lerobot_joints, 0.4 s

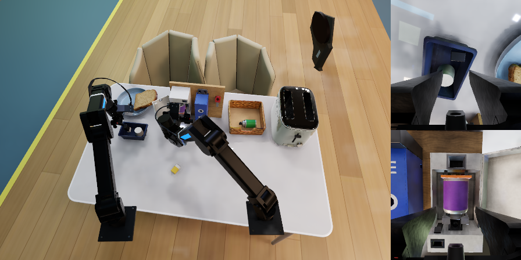R joints 46 152 97 33 51 20, 525 48 162, 94 -18 -29, 18 98 -1, 61. L joints 14 168 146 -68 12 97, 518 357 104, 3 -16 -99, 99 10 1, 38. Camera -191 -28 1101, 54 0 -84, -4 -100 -3
{"right_j1.pos": 46.5, "right_j2.pos": 152.0, "right_j3.pos": 96.6, "right_j4.pos": 32.8, "right_j5.pos": 51.2, "right_j6.pos": 19.6, "right_grip.pos": 73, "left_j1.pos": 14.3, "left_j2.pos": 167.6, "left_j3.pos": 146.2, "left_j4.pos": -68.4, "left_j5.pos": 11.6, "left_j6.pos": 97.0, "left_grip.pos": 45}

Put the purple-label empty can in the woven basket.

{"right_j1.pos": 46.4, "right_j2.pos": 152.0, "right_j3.pos": 96.8, "right_j4.pos": 33.1, "right_j5.pos": 51.4, "right_j6.pos": 19.7, "right_grip.pos": 73, "left_j1.pos": 14.3, "left_j2.pos": 168.0, "left_j3.pos": 147.2, "left_j4.pos": -69.4, "left_j5.pos": 12.1, "left_j6.pos": 97.1, "left_grip.pos": 46}
